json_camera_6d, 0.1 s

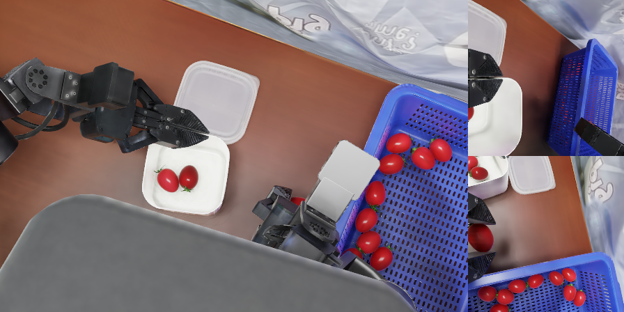R 83 66 926, 11 -17 98, 85 53 -1, 35. L -53 -31 1010, 80 22 55, -14 97 -18, 2. Camera 1081, 0 -16 -99
{"right": {"position": [0.083, 0.066, 0.926], "rotation": [0.522, -0.829, -0.201, 0.845, 0.534, -0.009], "gripper": 0.035}, "left": {"position": [-0.053, -0.031, 1.010], "rotation": [0.579, -0.064, -0.813, -0.142, 0.974, -0.178], "gripper": 0.002}}

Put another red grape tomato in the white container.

{"right": {"position": [0.050, 0.053, 0.928], "rotation": [0.439, -0.876, -0.201, 0.896, 0.443, 0.025], "gripper": 0.018}, "left": {"position": [-0.053, -0.031, 1.010], "rotation": [0.580, -0.064, -0.812, -0.142, 0.974, -0.179], "gripper": 0.000}}
